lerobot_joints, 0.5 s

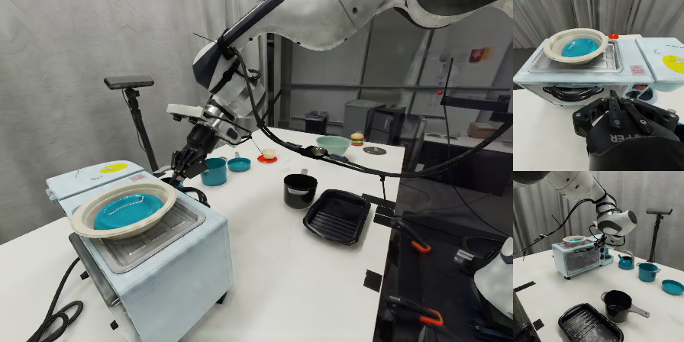R joints 3 38 2 -88 60 120 65, 715 227 178, 8 78 -62, 99 -11 -1, 0. Camera 287 492 443, 49 -74 -45, -84 -54 -3
{"j1.pos": 3.1, "j2.pos": 38.2, "j3.pos": 2.0, "j4.pos": -88.2, "j5.pos": 60.3, "j6.pos": 119.9, "j7.pos": 65.3, "grip.pos": 0}

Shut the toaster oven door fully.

{"j1.pos": 4.2, "j2.pos": 39.6, "j3.pos": 1.9, "j4.pos": -86.4, "j5.pos": 59.4, "j6.pos": 121.2, "j7.pos": 66.7, "grip.pos": 0}
